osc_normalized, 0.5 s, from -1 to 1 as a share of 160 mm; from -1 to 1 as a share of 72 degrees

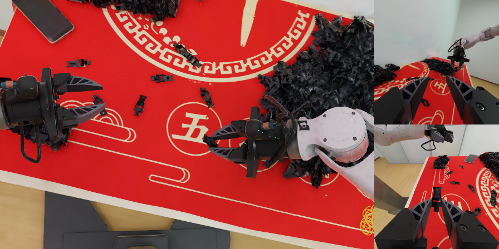R 300 -163 139, 8 78 -62, 98 -17 -8, 21. L 383 85 196, 20 -98 -10, -96 -21 17, 48. Camera 148 -4 846, 27 -13 -96, -2 -99 13

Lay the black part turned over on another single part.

[0.436, 0.570, 0.239, 0.405, -0.062, 0.005, 0.74, 0.046, -0.469, 0.031, -0.152, -0.069, -0.199, -0.20]
